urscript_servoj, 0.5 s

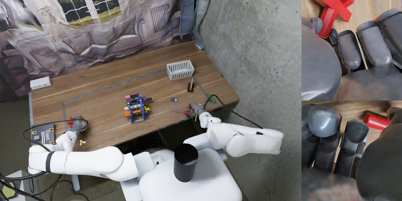R joints -96 -66 -5 -135 0 -52 -15, 378 -325 11, 16 24 -96, -71 71 6, 34, tips -51 -143 232, -48 -187 232, -8 -128 156, 13 -124 144, 20 -139 139. L joints -36 69 153 -89 66 27 22, 545 421 14, 58 47 -67, 69 -71 9, 15, tips -49 159 222, -49 182 223, -16 144 139, 0 148 130, 17 150 127. Camera -195 170 1238, 52 -19 -83, -34 -94 0
servoj([-1.6672, -1.1568, -0.0915, -2.3607, 0.0015, -0.9036, -0.2556]) # right
rq_move(163) # right
set_thumb([-0.051, -0.143, 0.232]) # right
set_index([-0.048, -0.187, 0.232]) # right
set_middle([-0.008, -0.128, 0.156]) # right
set_ring([0.013, -0.124, 0.144]) # right
set_little([0.020, -0.139, 0.139]) # right
servoj([-0.6242, 1.1962, 2.6769, -1.5514, 1.1502, 0.4627, 0.3755]) # left
rq_move(216) # left
set_thumb([-0.049, 0.159, 0.222]) # left
set_index([-0.049, 0.182, 0.223]) # left
set_middle([-0.016, 0.144, 0.139]) # left
set_ring([0.000, 0.148, 0.130]) # left
set_little([0.017, 0.150, 0.127]) # left

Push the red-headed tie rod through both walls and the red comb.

servoj([-1.6651, -1.1551, -0.0950, -2.3571, 0.0004, -0.9010, -0.2560]) # right
rq_move(255) # right
set_thumb([-0.045, -0.154, 0.229]) # right
set_index([-0.044, -0.177, 0.229]) # right
rq_move(255) # left
